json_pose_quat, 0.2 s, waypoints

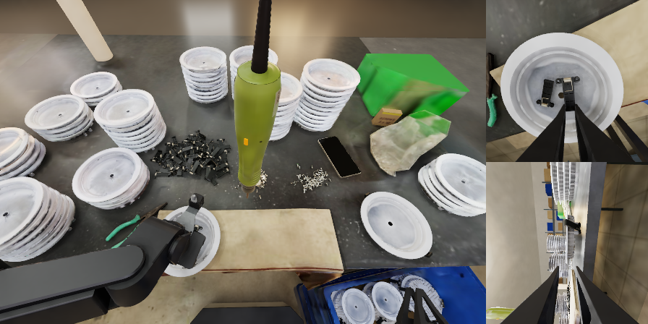R 289 -365 37, 98 -21 0, 0 0 -100, 25. L 401 162 50, 10 -3 -99, -37 -93 -1, 14. Camera 329 35 539, 54 -2 -84, -2 -100 1
{"right": {"position": [0.289, -0.365, 0.037], "rotation": [0.444, -0.444, 0.548, -0.552], "gripper": 0.025}, "left": {"position": [0.401, 0.162, 0.050], "rotation": [0.005, 0.981, -0.188, 0.052], "gripper": 0.014}}

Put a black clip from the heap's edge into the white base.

{"right": {"gripper": 0.026}, "left": {"position": [0.395, 0.156, 0.050], "rotation": [0.010, 0.978, -0.201, 0.053], "gripper": 0.000}}
